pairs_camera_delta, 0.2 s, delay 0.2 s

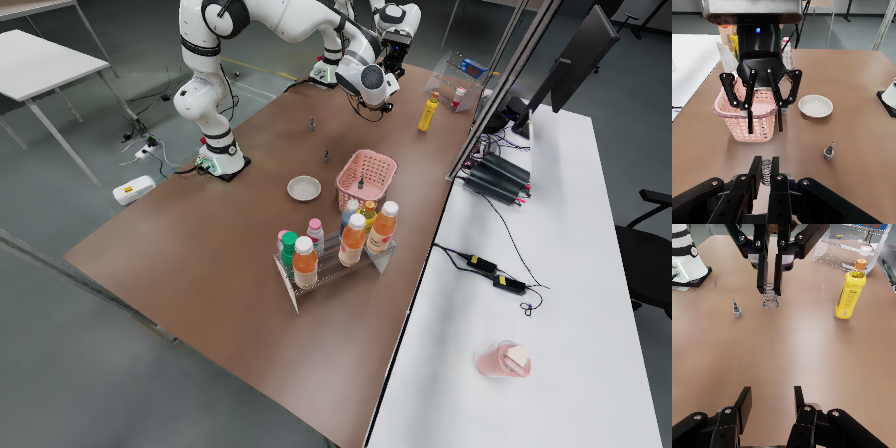R 179 -502 1112, 18 -15 97, 95 29 -13, 44. L 216 -621 1128, -37 93 1, -91 -37 18, 13. Camera 876, 7 -59 -81

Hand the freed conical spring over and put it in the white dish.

R: position x=+19 y=-75 z=+27 rotation rx=+2.8 ry=+4.0 rz=+4.4 grip=+1 | L: position x=+0 y=+0 z=+0 grip=-13
